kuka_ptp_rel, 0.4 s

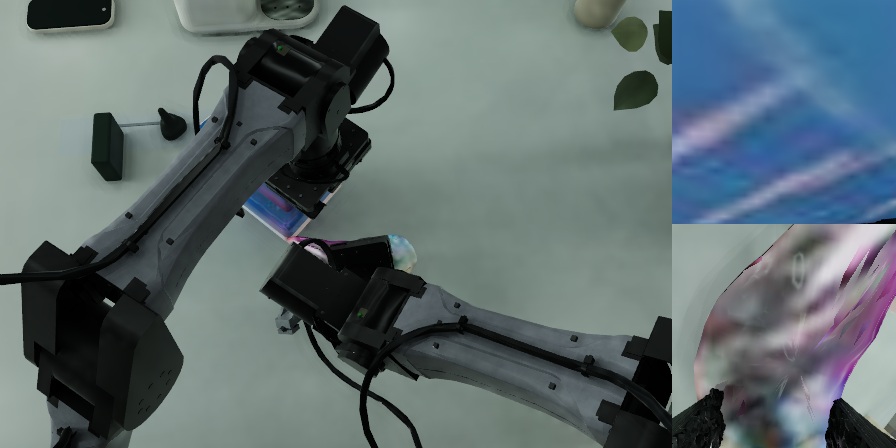R joints 55 101 61 -32 34 -46, 284 -43 68, 60 -14 -79, 80 14 58, 49. L joints -37 127 120 -77 1 -85, 364 4 127, 8 -8 -99, 73 -67 11, 58. Camera 54 15 810, 35 -3 -93, -8 -100 0

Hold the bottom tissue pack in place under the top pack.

R: PTP_REL {A1 0.08, A2 -0.29, A3 -0.35, A4 0.00, A5 0.04, A6 0.09}
R: GRIP(37.9)
L: PTP_REL {A1 -0.07, A2 0.05, A3 -0.01, A4 0.04, A5 -0.01, A6 -0.07}
L: GRIP(57.8)
